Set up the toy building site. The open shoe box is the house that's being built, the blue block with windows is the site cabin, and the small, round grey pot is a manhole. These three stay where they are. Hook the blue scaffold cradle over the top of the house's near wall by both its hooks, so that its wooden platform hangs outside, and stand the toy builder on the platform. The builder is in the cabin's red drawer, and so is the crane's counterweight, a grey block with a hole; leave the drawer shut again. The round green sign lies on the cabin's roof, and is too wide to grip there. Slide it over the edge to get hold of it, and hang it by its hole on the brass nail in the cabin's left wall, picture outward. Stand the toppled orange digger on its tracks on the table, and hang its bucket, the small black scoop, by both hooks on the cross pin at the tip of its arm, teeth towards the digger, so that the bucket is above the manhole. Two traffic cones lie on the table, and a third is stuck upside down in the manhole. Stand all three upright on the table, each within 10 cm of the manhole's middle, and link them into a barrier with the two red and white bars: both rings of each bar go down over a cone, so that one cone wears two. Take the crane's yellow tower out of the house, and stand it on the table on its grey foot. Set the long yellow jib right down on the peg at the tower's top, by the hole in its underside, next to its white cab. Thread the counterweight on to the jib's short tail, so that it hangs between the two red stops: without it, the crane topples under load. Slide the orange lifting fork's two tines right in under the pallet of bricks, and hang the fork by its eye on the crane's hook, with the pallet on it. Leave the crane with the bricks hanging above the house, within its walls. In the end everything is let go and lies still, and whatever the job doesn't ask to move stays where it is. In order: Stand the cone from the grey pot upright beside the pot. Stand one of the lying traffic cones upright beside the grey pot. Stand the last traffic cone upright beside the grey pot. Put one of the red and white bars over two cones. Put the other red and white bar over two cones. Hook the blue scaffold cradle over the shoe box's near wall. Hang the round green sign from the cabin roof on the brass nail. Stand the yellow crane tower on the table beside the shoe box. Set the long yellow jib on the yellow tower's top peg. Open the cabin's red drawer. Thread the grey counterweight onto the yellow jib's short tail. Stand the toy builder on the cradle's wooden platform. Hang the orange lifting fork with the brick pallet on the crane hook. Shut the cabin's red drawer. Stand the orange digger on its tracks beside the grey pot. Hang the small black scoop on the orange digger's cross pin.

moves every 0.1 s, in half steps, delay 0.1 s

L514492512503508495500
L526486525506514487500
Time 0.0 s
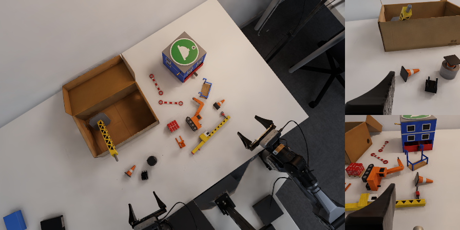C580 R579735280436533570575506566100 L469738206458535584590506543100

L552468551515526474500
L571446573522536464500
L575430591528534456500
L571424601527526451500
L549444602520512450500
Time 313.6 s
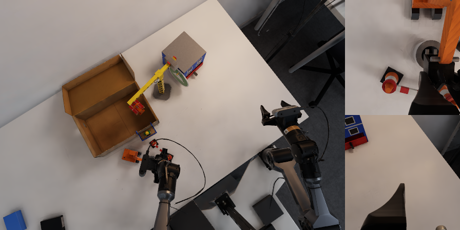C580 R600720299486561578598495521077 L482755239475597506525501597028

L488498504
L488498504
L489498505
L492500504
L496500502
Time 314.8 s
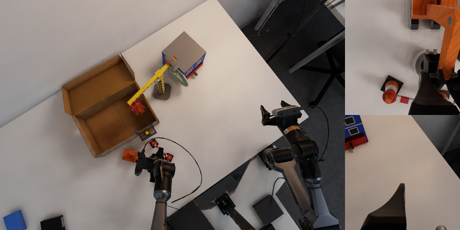C580 R600720299486561578598495521077 L479755240475597507526500597028

hold
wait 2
L501504498
L501506498
L501512498499502502490
L501516496
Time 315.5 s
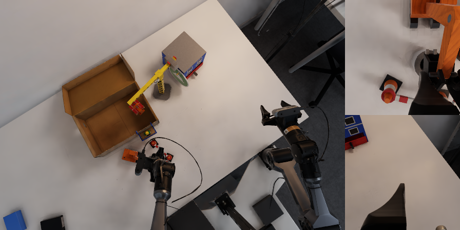C580 R600720299486561578598495521077 L479755241475597507526500597028

L500516493496502502490
L498516492495502504490
L496512492495500504490
L496508492
L497504493498502503514
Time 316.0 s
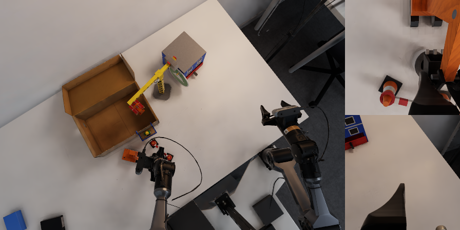C580 R600720299486561578598495521077 L479757241475597506526501597028

L497504493498502503514
L497504493498502503512
L497504493
L499504494
L501502496
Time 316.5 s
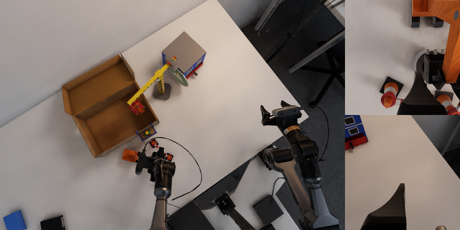C580 R600720299486561578598495521077 L479758240475597505526502596040

hold
L508476496
L513452495
L518430495
L521416495
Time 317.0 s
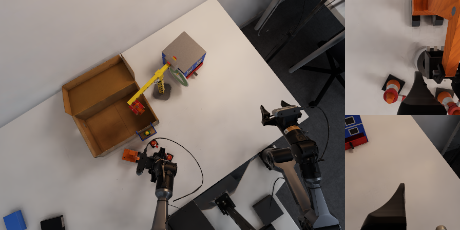C580 R600720299486561578598495521077 L480755240473596505527503596040

L516438494
L511464495
L507482497
L504486501
L504486501
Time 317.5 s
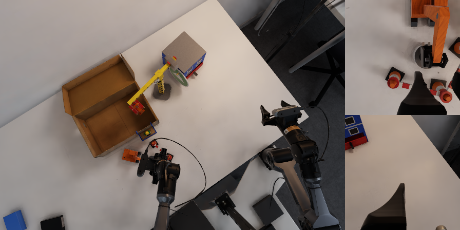C580 R600720299486561578598495521077 L482747239473596505527503596040

L504486501
L504490501
L502494501
hold
hold
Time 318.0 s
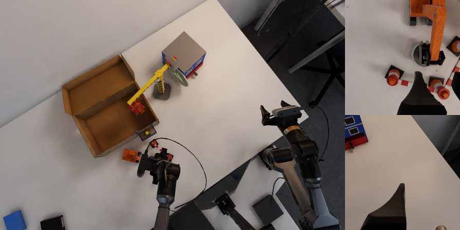C580 R600720299486561578598495521077 L482746239474596505527502596040

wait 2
L493490483504500498500
L483482464507504497500
L464466429514510497500
L444456405523514499500
L430444398535520505500
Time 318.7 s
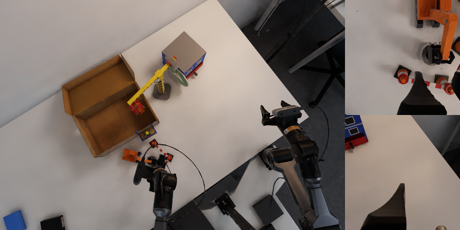C580 R600720299486561578598495521077 L479741232476596511530496595040

L423438400545522512500
L421436406546524529500
L421434411545522544500
L424438416534518560500
L427442420526514571500
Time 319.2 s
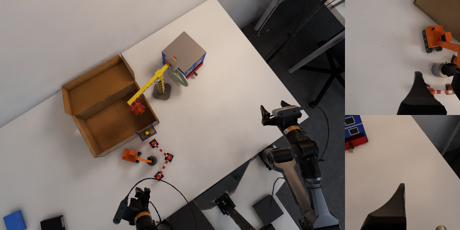C580 R600720299486561578598495521077 L463726210465583543544474586040

L426464427504506571500
L420480430487502569500
L430504449475498546500
L442518467473498528500
L466516489484502513500
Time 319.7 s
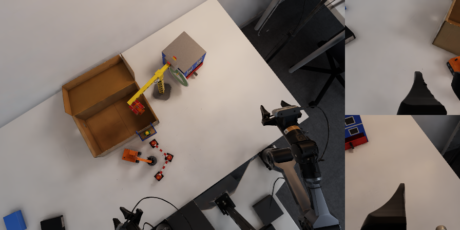C580 R600720299486561578598495521077 L449720195435563543552495585040

L483514500492504504500
L493510507
L494508508
L494508505
L494508505
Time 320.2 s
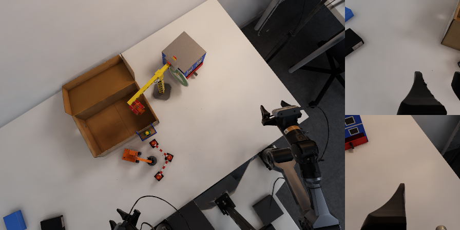C580 R600720299486561578598495521077 L446721194434563541554502584040

L495506504
L498504503
hold
hold
hold
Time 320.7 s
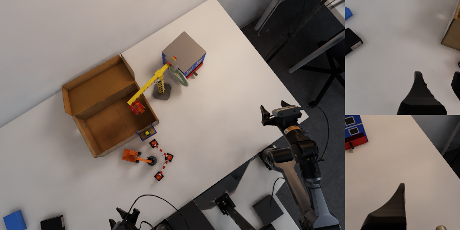C580 R600720299486561578598495521077 L446722194434563541554502584040

hold
hold
hold
hold
hold
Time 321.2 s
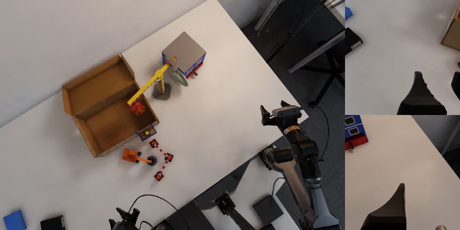C580 R600720299486561578598495521077 L446722194434563541554502584040

hold
hold
hold
hold
hold
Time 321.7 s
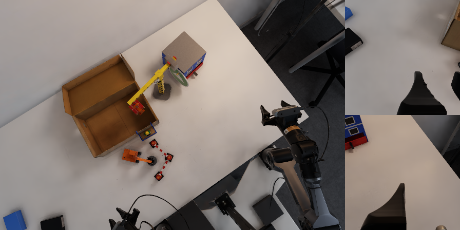C580 R600720299486561578598495521077 L445722194434563541554502584040

hold
hold
